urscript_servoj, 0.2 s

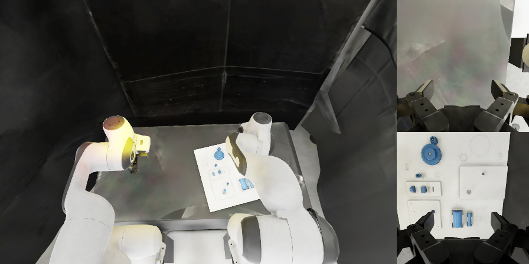R joints -16 -24 12 -154 7 131 -66, 379 -281 213, 0 1 -100, 19 -98 -1, 85. L joints 0 -41 -1 -153 1 112 45, 331 248 311, 1 2 -100, -100 3 -1, 85. Camera -85 -27 1222, 52 -1 -85, -5 -100 -2
servoj([-0.2859, -0.4163, 0.2120, -2.6960, 0.1186, 2.2809, -1.1485]) # right
rq_move(1) # right
servoj([-0.0059, -0.7220, -0.0181, -2.6653, 0.0105, 1.9520, 0.7893]) # left
rq_move(0) # left

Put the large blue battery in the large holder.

halt
